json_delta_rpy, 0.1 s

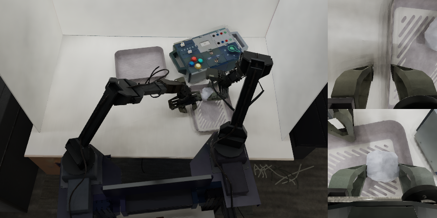R 321 -293 44, 6 54 -84, 99 -16 -3, 55. L 257 -190 19, 0 -30 -95, 3 -95 30, 29. Camera -425 15 1233, 50 -6 -86, -12 -99 0

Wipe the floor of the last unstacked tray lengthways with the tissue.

{"right": {"position": {"x": 0.6, "y": -0.1, "z": -2.8}, "grip": 0.43}, "left": {"position": {"x": 0.1, "y": -0.4, "z": 0.0}, "grip": 0.00}}
